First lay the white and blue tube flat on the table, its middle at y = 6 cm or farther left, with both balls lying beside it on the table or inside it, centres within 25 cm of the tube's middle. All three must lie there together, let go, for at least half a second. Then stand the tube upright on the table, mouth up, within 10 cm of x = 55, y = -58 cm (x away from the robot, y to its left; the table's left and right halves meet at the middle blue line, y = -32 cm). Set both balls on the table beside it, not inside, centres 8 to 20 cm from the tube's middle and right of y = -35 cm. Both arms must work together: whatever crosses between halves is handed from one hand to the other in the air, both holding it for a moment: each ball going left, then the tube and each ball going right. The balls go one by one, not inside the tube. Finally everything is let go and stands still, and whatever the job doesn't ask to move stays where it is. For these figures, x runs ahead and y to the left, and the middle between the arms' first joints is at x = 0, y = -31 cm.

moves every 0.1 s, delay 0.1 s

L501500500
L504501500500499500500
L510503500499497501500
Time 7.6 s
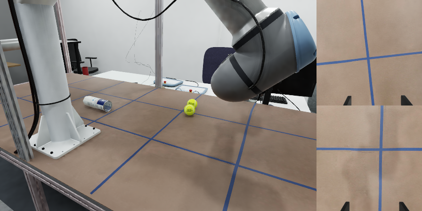C523 R610587471492600498588506453087 L269574666509599510582498443088

L517504499499495501500
L526506499499493502500
L534508498498491502500
L541510496498489502500
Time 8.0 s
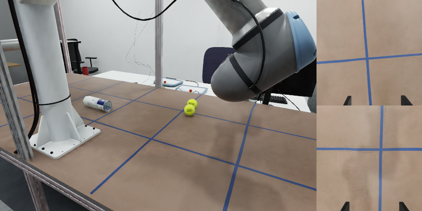C523 R610587471492600498588506453087 L272575666508599509584498446088

L549512494498487502500
L556514492498485503500
L562516489498483503500
L568518485498481503500
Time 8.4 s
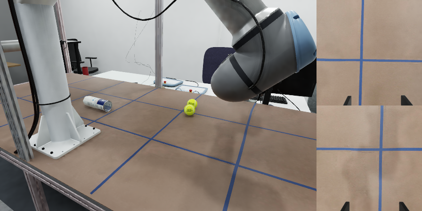C523 R610587471492600498588506453087 L283578665505600508589499455088

L574520481499480503500
L579522476499478503500
L584524471499477503500
L587526465499476503500
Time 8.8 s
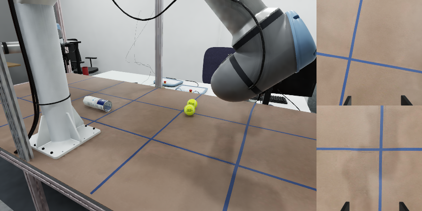C523 R610587471492600498588506453087 L300583660501600507596501471088

L590527459500476503500
L592528453500475502500
L594529447501474502500
L594529441501473501500
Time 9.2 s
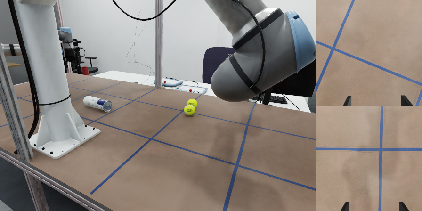C523 R610587471492600498588506453087 L321589651497600507600504491088

L594529434501473500500
L593529428501473500500
L592528422501473499500
L589526417501472499500
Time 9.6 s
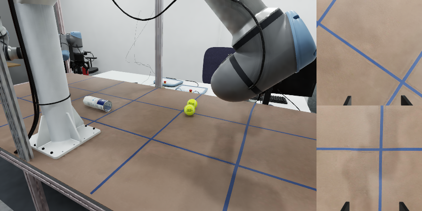C523 R610587471492600498588506453087 L343597636495600507599504514088

L586525413501472498500
L582523410500472498500
L578521407500473498500
L573518405500474497500
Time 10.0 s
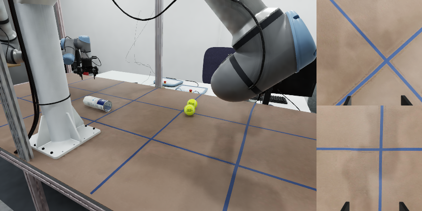C523 R610587471492600498588506453087 L364603616494600506593503536088

L568515404500474497500
L563513404499475497500
L558510405499475497500
L553508407499476497500
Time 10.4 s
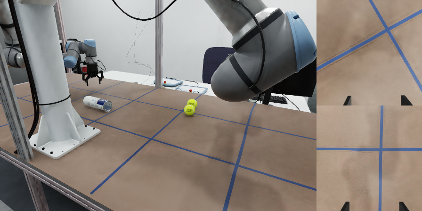C523 R610587471492600498588506453087 L380607593495600505583501556088

L548506410499478497500
L543504415498479497500
L537502420498481497500
L533501427498482497500
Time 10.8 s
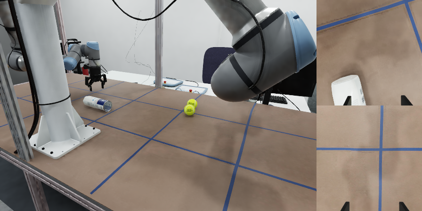C523 R610587471492600498588506453087 L392609572497600503571500571088

L528499434498484497500
L523498442498486497500
L519498451499488498500
L515498461499491498500
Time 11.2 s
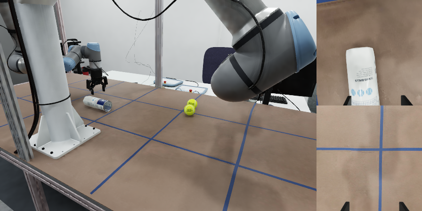C523 R610587471492600498588506453087 L399610556499600501560500580088

L511498472499494499500
L507498482499496499500
L504498489
L503498494
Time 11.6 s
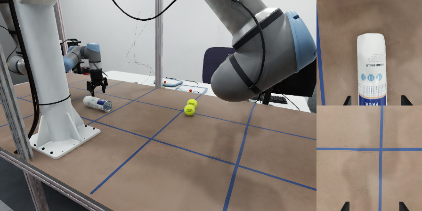C523 R610587471492600498588506453087 L401609548499600500555500583088

L502499497
L502499498
L501499498
L501499498
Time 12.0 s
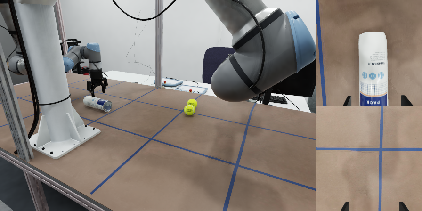C523 R610587471492600498588506453087 L402609547500600500554500584088

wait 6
L497505503
L495509504
L492514506
L489518507
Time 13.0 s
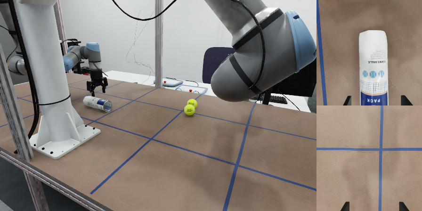C523 R610587471492600498588506453087 L402609547500600500555500584088

L488519508
L488520508500499501500
L488521507
L488521507
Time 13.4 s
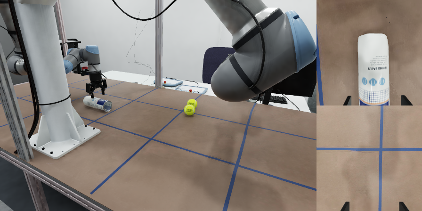C523 R610587471492600498588506453087 L400613549500600500555500584088

L489522506
L490523506500499500500
L492523505
L494524504
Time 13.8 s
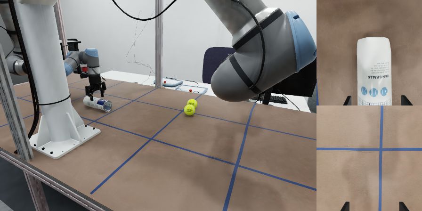C523 R610587471492600498588506453087 L398618550500600499554500584088

L495524503
L496524502
L497523501
L497521501
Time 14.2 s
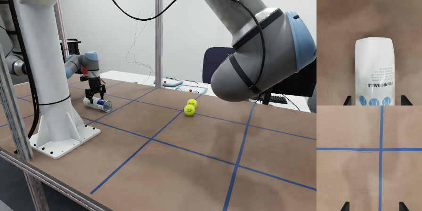C523 R610587471492600498588506453087 L397623551501600499554500584088

L498517501
L498513501
L498509501500499501494
L498506501500499501494
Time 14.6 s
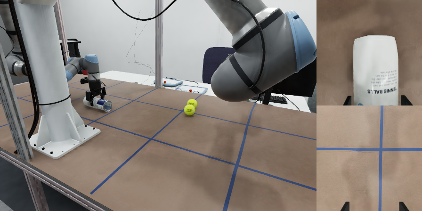C523 R610587471492600498588506453087 L397627551501600499554500584088

L498504501500499501494
L498503501
L499502500
hold
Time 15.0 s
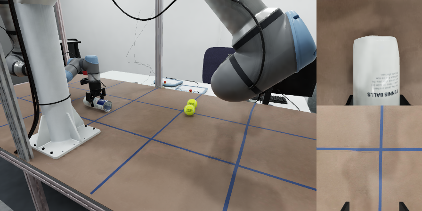C523 R610587471492600498588506453087 L396628551500600500553500585082

hold
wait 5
L500499500500501500493
L500499500500501500493
L500499500500501500483
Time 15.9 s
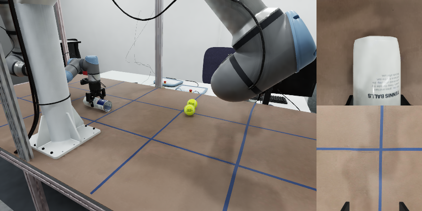C523 R610587471492600498588506453087 L396629551500600500553501585082

L500498500500500500483
L501498500500500500460
L501497500500500500460
L501486500500500500460
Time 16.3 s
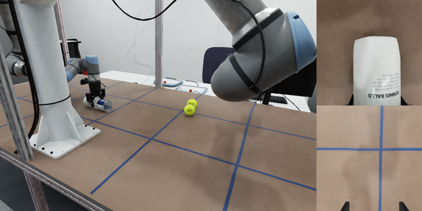C523 R610587471492600498588506453087 L396628551499600499553501585073

L500474501501500500460
L500464501501500500460
L500457502
L500465502
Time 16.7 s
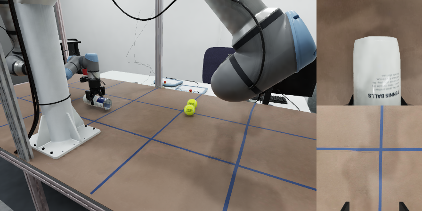C523 R610587471492600498588506453087 L396623550499600500554501584073

L500475502
L500486502
L500493501
L500497501
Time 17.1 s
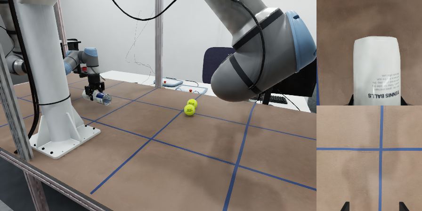C523 R610587471492600498588506453087 L396616551499600500554500584073

hold
L500502501
L500503500
L500503500
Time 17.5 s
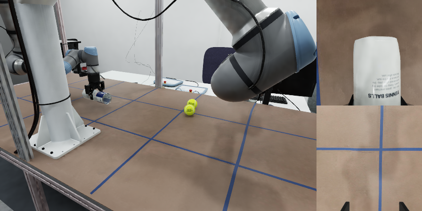C523 R610587471492600498588506453087 L396615551499600500553500584073

L500503500
L500503500
hold
hold
hold
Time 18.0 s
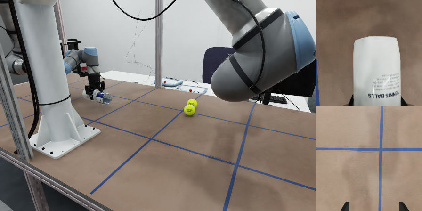C523 R610587471492600498588506453087 L396616551500600500553500585073

hold
L497501505
L489504520500503500490
L477508543500507500490
L462512570500511501490
L446515594500515501490
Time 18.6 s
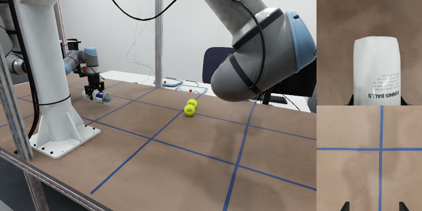C523 R610587471492600498588506453087 L394617555499600500555500583073

L430515611500518501490
L441511590500515500490
L432508594500516500490
L424505595500517500490
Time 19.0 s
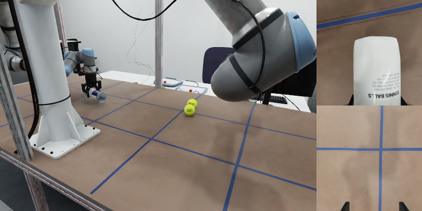C523 R610587471492600498588506453087 L380621578499600500566501575073

L415502597499518499490
L431501576499514499490
L431499569499513499490
L439497558500511499490
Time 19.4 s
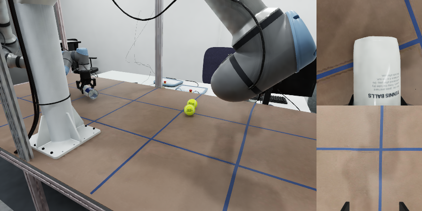C523 R610587471492600498588506453087 L363622599499600500575501566073

L449497546500509499490
L464497532500506499490
L478497520500504500490
L488498511
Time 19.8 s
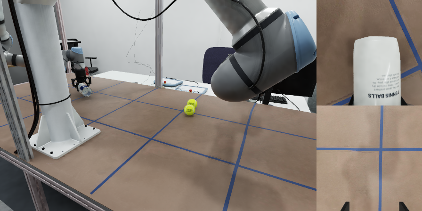C523 R610587471492600498588506453087 L350622611500600500580500559073

L494498506
L497499503
L498499502
L499499501
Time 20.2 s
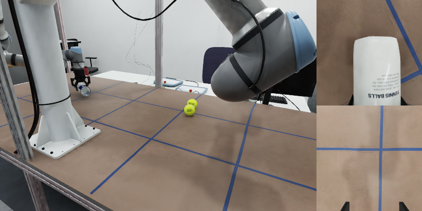C523 R610587471492600498588506453087 L349621613500600500581500558073

hold
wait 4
R495503508500497499500
R482511530499489498500
R459524562499478496500
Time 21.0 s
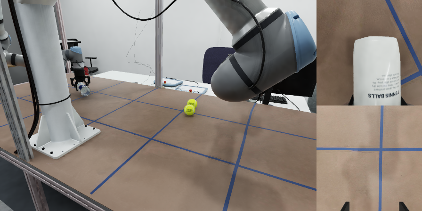C523 R609587471492600498589506454087 L348621613499600500581501558073

R429538596499467494500
R436534584499471495500
R410544599500465495500
R429534574501474497500
